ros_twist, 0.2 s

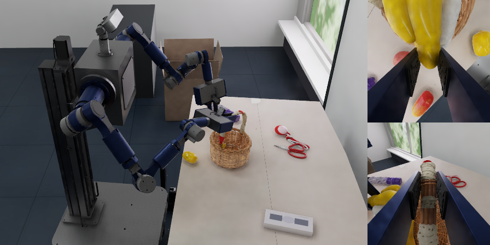R 547 19 252, 61 73 -30, 77 -64 0, 19. L 467 125 176, 19 -19 -96, -76 -65 -2, 22. Camera 504 -1558 1290, -9 82 -56, 99 11 0

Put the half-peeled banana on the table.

right_twist: {linear: {x: 0.000, y: 0.000, z: 0.000}, angular: {x: 0.00, y: 0.00, z: 0.00}}
right_gripper: {position: 0.000}
left_twist: {linear: {x: -0.058, y: 0.046, z: -0.007}, angular: {x: -0.01, y: -0.03, z: -0.71}}
left_gripper: {position: 0.000}
